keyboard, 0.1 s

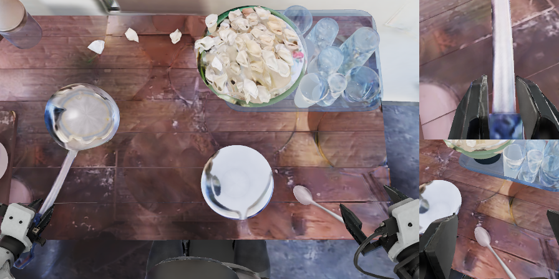R 270 620 14, -32 58 74, 92 3 38, 80. L -364 804 6, 24 65 72, 91 10 -39, 25. Camera 865, 0 98 19, 100 0 0

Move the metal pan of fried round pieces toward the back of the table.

L> a9 r10 w1 i2 j3 x25
